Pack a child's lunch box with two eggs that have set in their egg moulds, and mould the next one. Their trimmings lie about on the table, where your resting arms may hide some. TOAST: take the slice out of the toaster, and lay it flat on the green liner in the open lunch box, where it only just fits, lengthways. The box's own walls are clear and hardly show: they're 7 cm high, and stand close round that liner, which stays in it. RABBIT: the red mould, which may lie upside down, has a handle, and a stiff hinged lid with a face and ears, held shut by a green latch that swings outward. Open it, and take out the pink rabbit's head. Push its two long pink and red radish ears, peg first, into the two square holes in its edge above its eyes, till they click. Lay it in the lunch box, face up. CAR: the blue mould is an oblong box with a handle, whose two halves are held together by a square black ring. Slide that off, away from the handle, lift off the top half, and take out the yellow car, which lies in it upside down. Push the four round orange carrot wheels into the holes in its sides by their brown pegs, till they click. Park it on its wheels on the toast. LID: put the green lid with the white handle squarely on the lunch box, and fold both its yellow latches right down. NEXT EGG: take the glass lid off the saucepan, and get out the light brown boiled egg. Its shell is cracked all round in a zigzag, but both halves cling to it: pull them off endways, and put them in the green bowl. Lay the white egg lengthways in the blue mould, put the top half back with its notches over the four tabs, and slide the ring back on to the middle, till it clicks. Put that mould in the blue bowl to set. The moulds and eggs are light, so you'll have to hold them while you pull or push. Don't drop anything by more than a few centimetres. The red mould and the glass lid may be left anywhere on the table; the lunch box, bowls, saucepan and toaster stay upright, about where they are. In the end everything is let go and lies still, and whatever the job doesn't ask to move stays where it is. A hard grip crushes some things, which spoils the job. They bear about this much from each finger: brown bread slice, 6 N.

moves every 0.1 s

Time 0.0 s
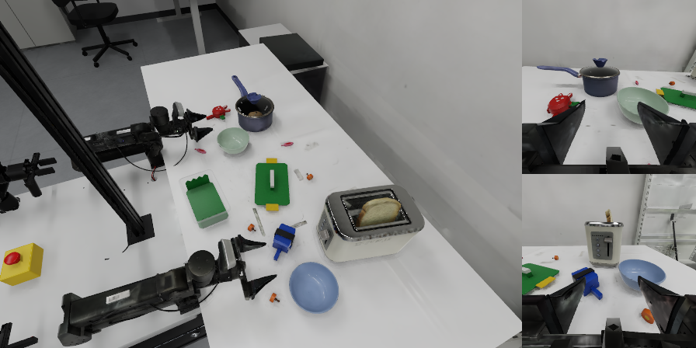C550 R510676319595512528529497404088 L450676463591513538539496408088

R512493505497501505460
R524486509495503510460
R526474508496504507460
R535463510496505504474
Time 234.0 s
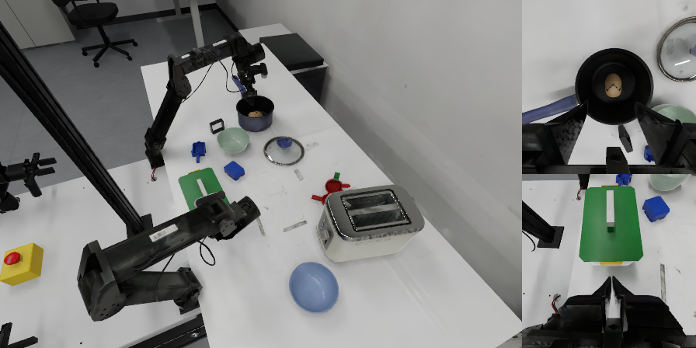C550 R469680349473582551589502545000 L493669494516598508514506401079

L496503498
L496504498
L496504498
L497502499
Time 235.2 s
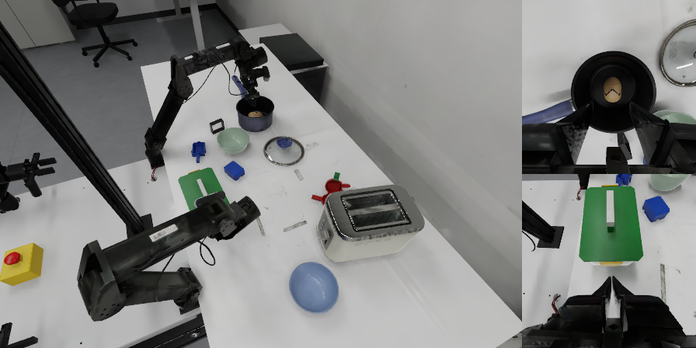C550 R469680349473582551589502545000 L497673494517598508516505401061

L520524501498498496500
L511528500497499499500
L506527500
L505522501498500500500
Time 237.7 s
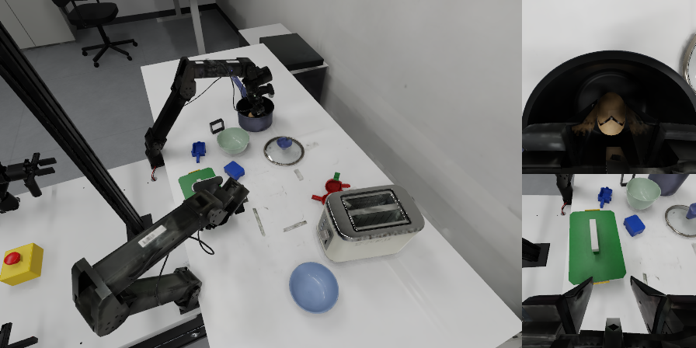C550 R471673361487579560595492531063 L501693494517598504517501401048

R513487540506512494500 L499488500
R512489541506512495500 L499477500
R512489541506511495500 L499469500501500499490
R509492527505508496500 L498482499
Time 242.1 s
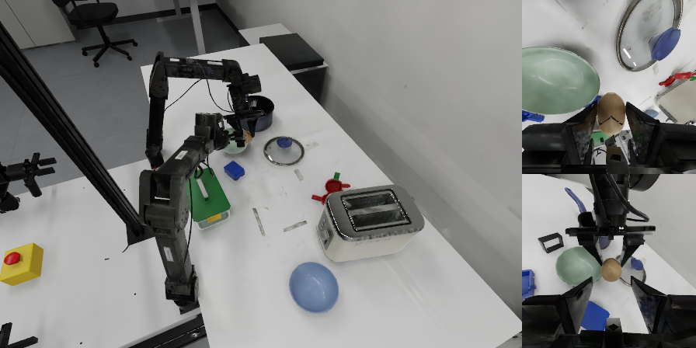C550 R482665429547553571588463469063 L490675439519586453588464470048

L499497499
L500498499
hold
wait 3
R503505504501500500500
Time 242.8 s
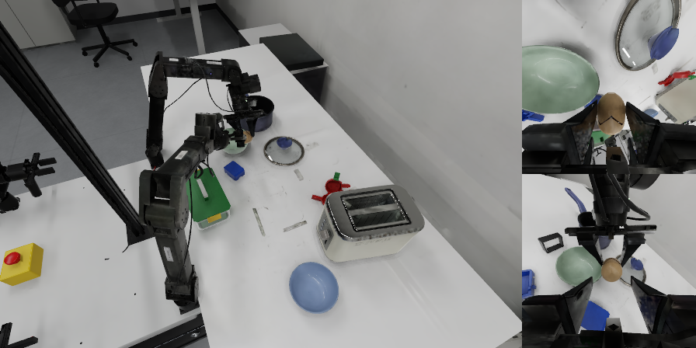C550 R482665429547553571588463469063 L490674439520586453588463469048

R506509507502501499500
R507511508
R505510507
R503506504
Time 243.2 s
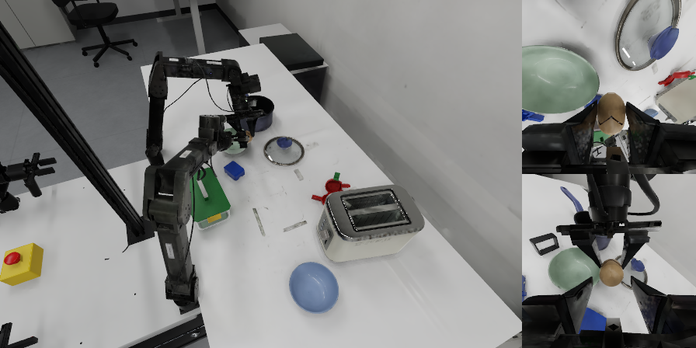C550 R484668432548551571587464467063 L490674439520586453588463469048

R502504504
R502502505
R503504506
R502504506
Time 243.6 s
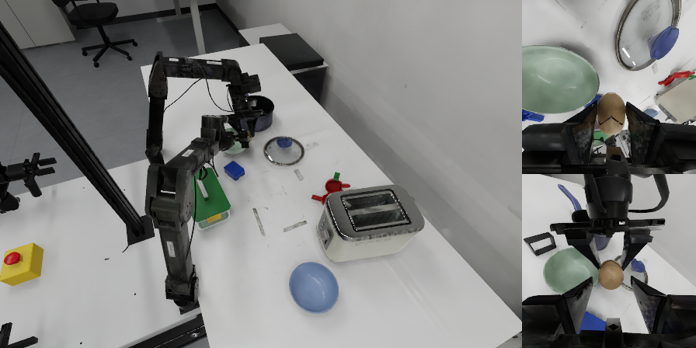C550 R486669433549551571587463467063 L490674439520586453588463469048

R502504506
R500502504
R499501502
R498501502
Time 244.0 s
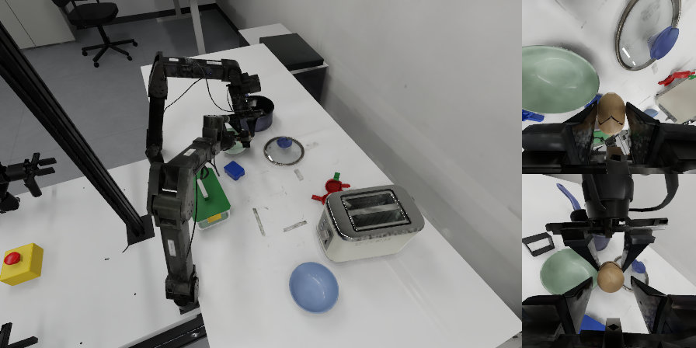C550 R487670434549551571587463467063 L490674439520586453588463469048

R498501502
R498501501
hold
hold
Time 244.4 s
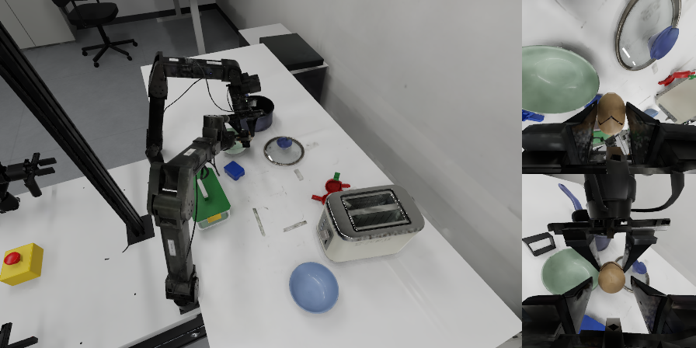C550 R486670435548551571587463468063 L490674439520586453588463469048

R499500500501500500460
R499500500501500500460
R500501500500500500460
R500501499500500500460
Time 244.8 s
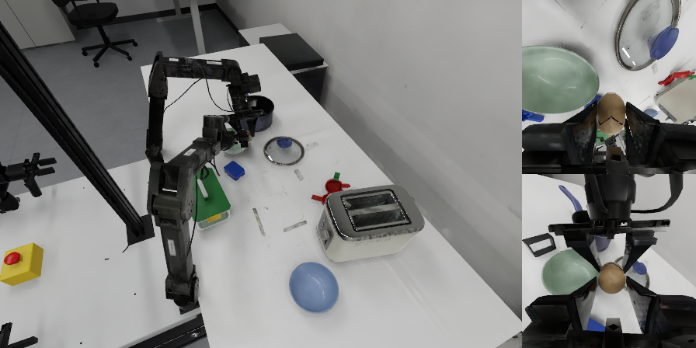C550 R486670435548551572587463467048 L490674439520586452588463469048

R500501499500500500460
R499501499500500500460
R498499497
R496497494
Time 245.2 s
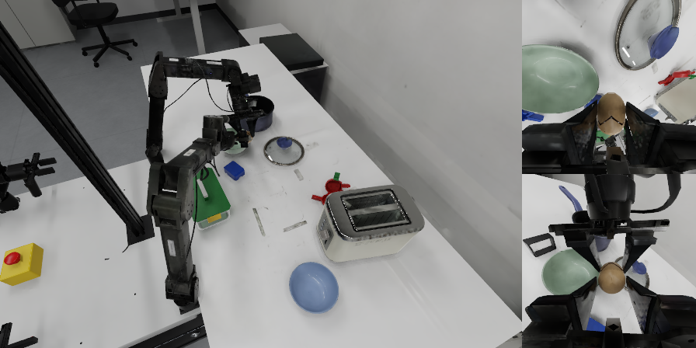C550 R486670434548550572587464467048 L490674438519585452588463469048

R494494489
R492493487 L500500502
R492493488 L501501504
R496496493 L501501503
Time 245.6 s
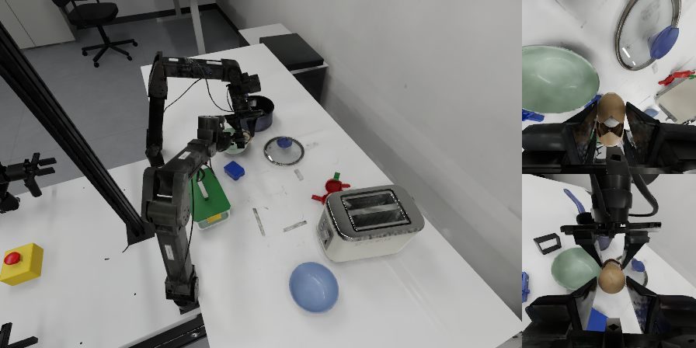C550 R483667431547551572588464468048 L490674439520586453588463469048

R498497494
R498496493
R497494493
R497494493
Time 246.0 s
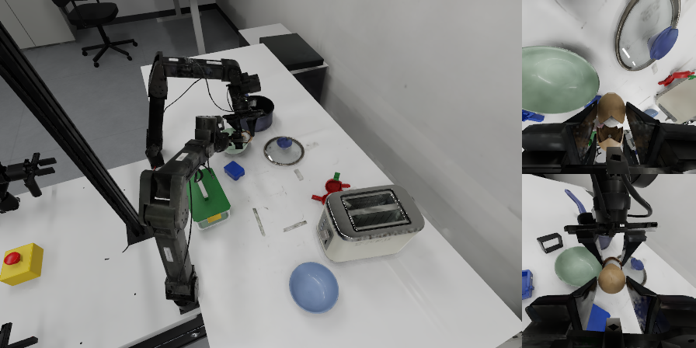C550 R482666429547551572588463468048 L490674439520586453588463469048

R498495493
R498496493
R499497495
R500498498
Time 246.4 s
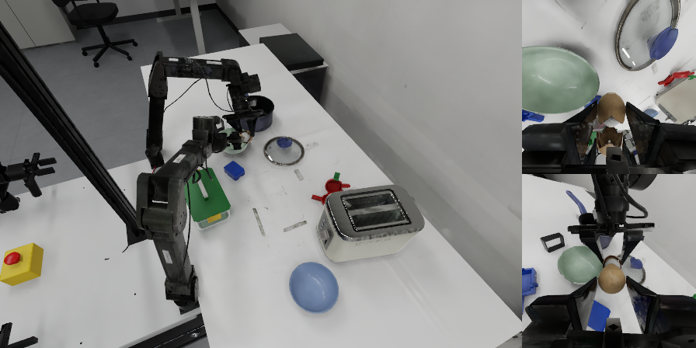C550 R481665427547551572588463468048 L490674439520586453588463469048

hold
hold
R501499499
R501499499
hold
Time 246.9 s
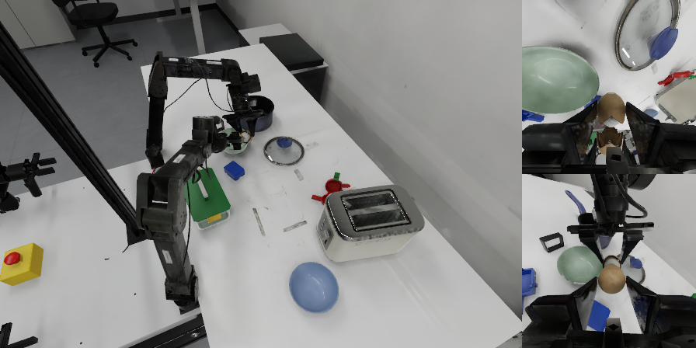C550 R481665427548551572587463468048 L490674439520586453588463469048

hold
hold
L500496514503496497490
L500492529507491494490
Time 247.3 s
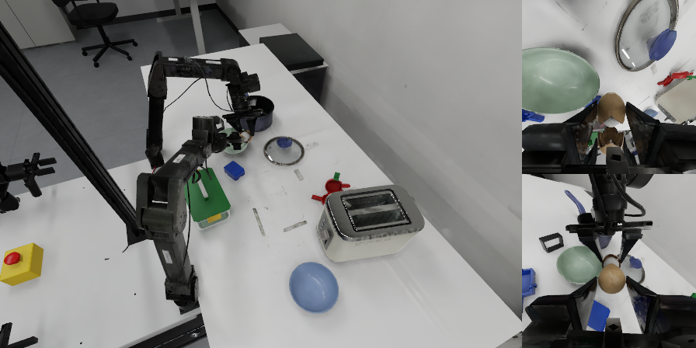C550 R481665427548551572587463467048 L490673441522586454588462471048

L500493528507492495490
L501493529507493496490
L500493532506493496490
L500490537507492495490
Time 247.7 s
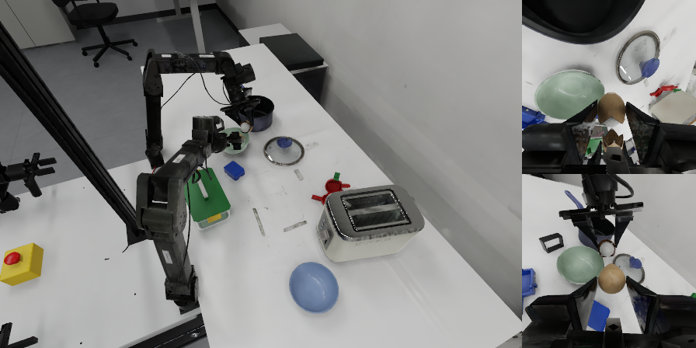C550 R481665427548551572587463467048 L490671450530588462588460476048

R499505510495498503490 L500488538508492494490
R498511520491496507490 L500488538508493494490
R496515524490494509490 L500489538508493495490
R495519526489494509490 L501490534508493495490
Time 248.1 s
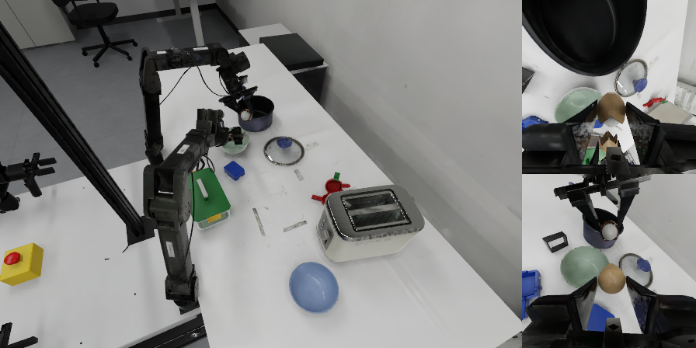C550 R480667434541560568591467474048 L490667465539588474588456481048

R495519528490495508490 L501492528508493495490
R494519527491495508490 L501492524508493494490
R496517521492496507490 L501494521507494495490
R498511511495497505490 L501496514504496497490
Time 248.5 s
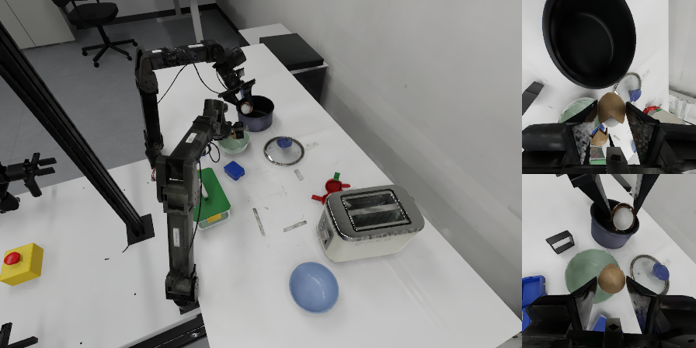C550 R479673443533570564594472482048 L490664473546587483586452483048

R498509509495497504490 L501499508502497499490
R497508511495497504490 L500500504
R497509511495497505490 L500499503
R498510508495497505490 L500499503
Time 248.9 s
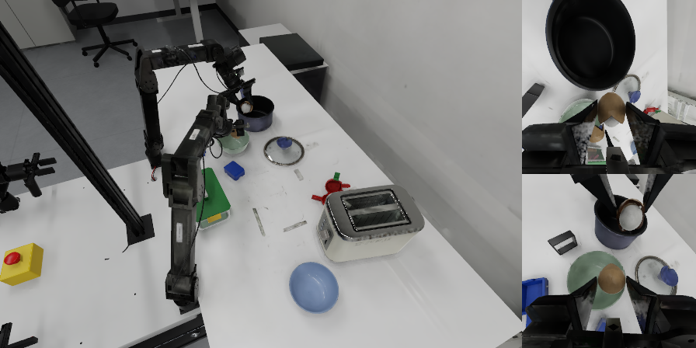C550 R478674447528574561596476485048 L490664473546587484586452484048

R499509507495498504490 L500500503
R498508507496498503490 L500500503
R497509506496497504490 L500500502
R497508506496497504490
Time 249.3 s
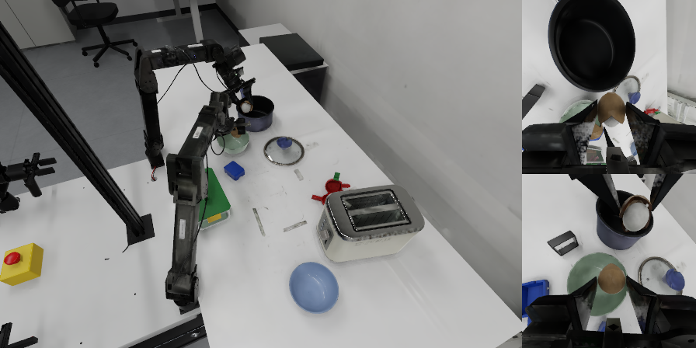C550 R478676450525577559597478488048 L490664474546587485586452485048

R498507505496498503490
R499507502497499502490
R499506500
R499504500
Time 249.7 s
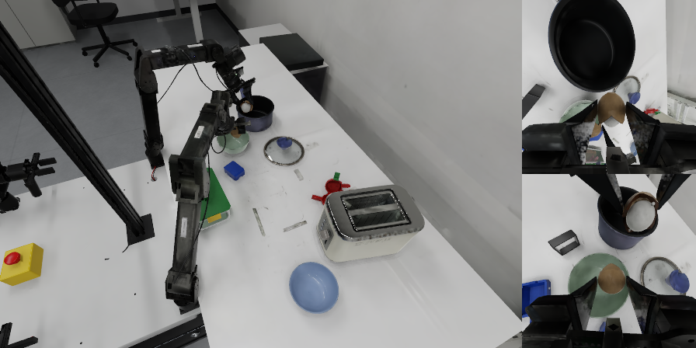C550 R478676451523579557597479489048 L490664474547587485586452485048

R500504501
R500504501
R500504501
R499503500
hold
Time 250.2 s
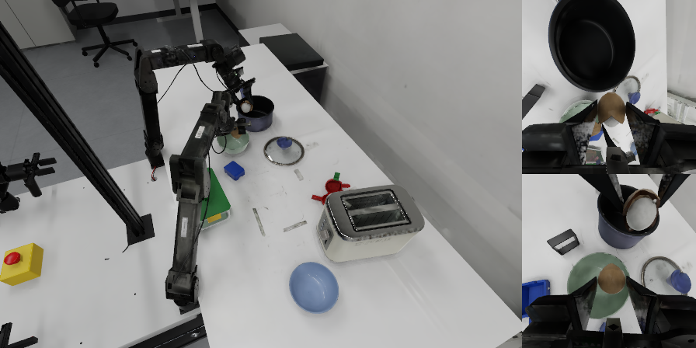C550 R478677451523579557597480489048 L490664474547587485586452485048

hold
hold
R500511500
R500519501500499499490
R500518502
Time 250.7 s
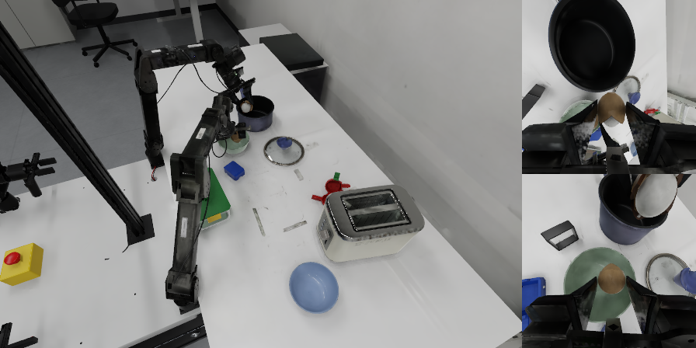C550 R478684450522581555597480490048 L490664474547587485586452485048

R500510503
R501506503
R501505502
R501504502
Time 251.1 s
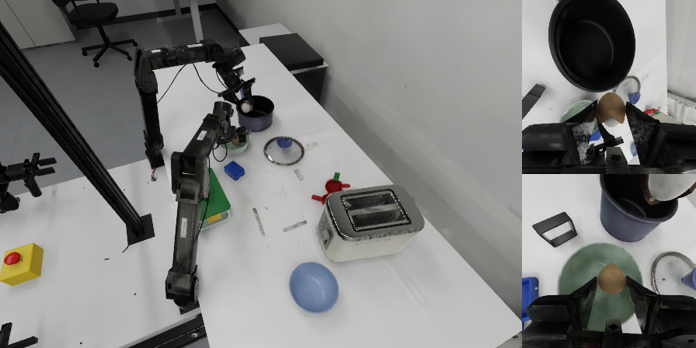C550 R477688451522580556597480490048 L490664474547587485586452485048

R501502502
R501502502
R501504501
R501504501
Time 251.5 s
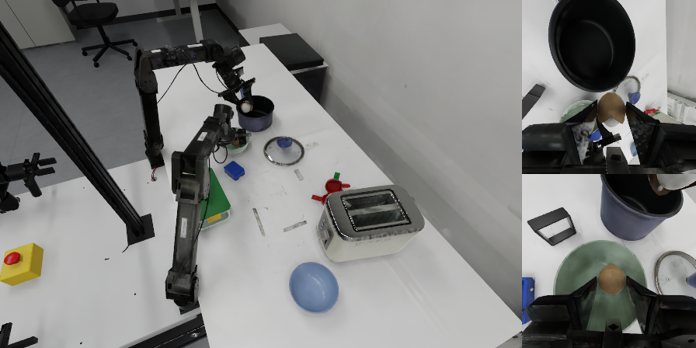C550 R477690451522580556597480490048 L490664474547587485586452485048

hold
hold
hold
hold
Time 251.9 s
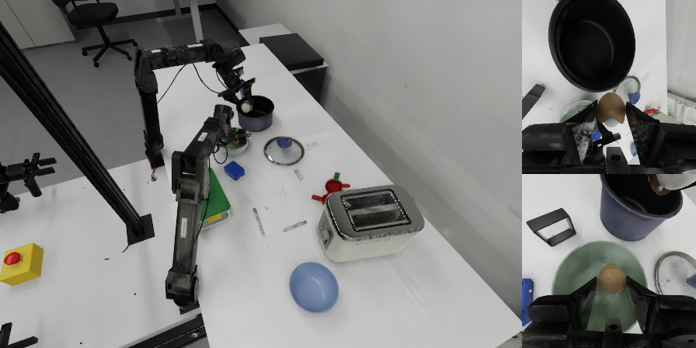C550 R478691451523579557597480490048 L490664474547587485586452485048

R500499500500499500514
R500499500500499500513
R500500500500500500511
hold
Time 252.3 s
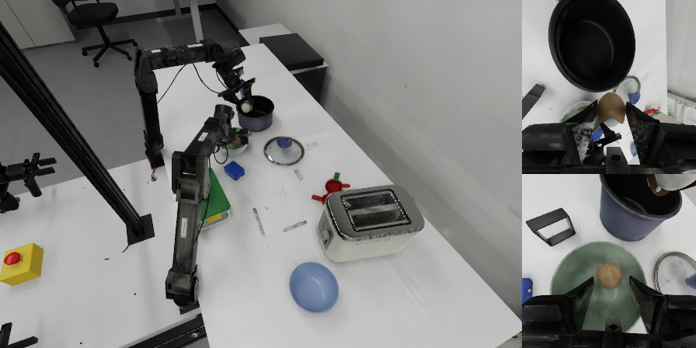C550 R478690451522579557597479490059 L490664474547587485586452485048

R500487500
R500474499
R500467499
R499469498
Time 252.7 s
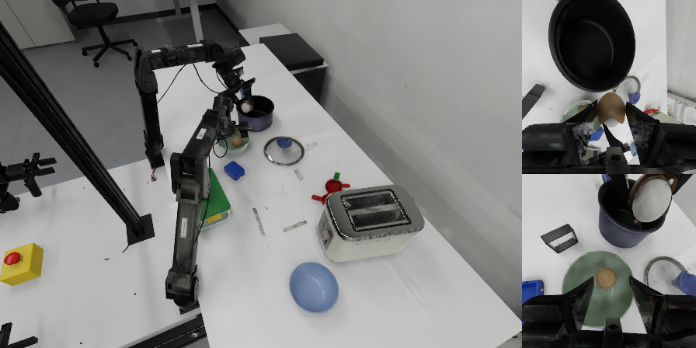C550 R478680452523578558597479490059 L490664474547587485586452485048

R493475501503502497500 L490508493501501504490
R488484503506504494500 L481516487502502507490
R486486506508504493500 L479518484502502508490
R492486507507503495500 L486511490502502505490
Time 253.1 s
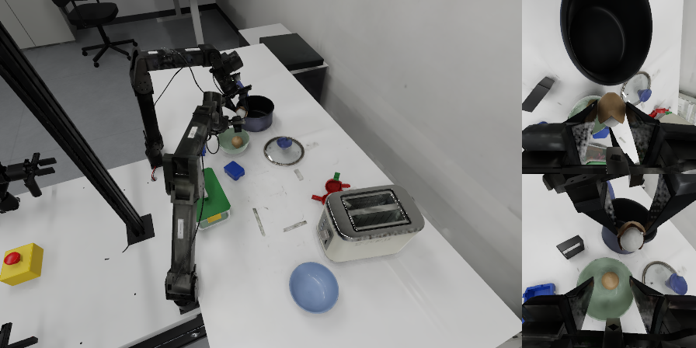C550 R473674453528573562596475487059 L484669470540590486589458483048

R497487505507504496500 L489509493502501505490
R499490503506504496500 L489509493502501505490
R498489504506504496500 L488509492501502505490
R496489505505503497500 L489508493501501504490
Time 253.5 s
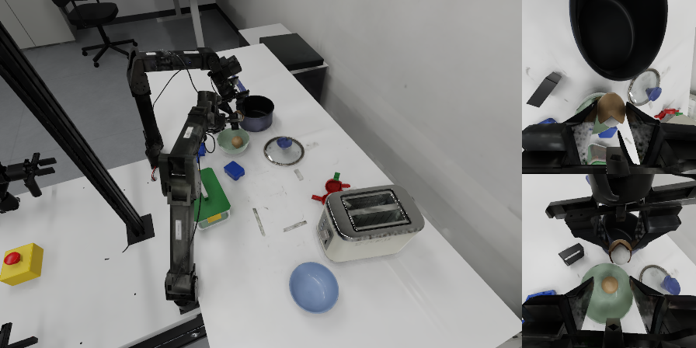C550 R472671454532569565594472483059 L481671468536592487591462481048

R498491503504503498500 L491507494501501504490
R499493502503503498500 L493506494501501503490
R499493502504502498500 L493505495
R498494502504502498500 L493504496500500503490
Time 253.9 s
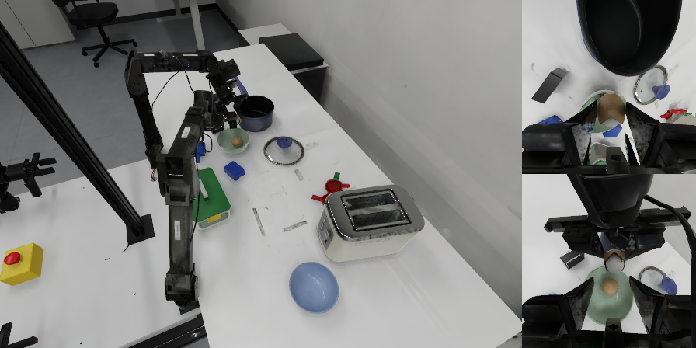C550 R471669454535565567593470480059 L478674466533594488592465480048

R498493503504502498500 L494504496
R499494502503502498500 L495504496501501503490
R500496501 L497503497
R501497501 L498501499
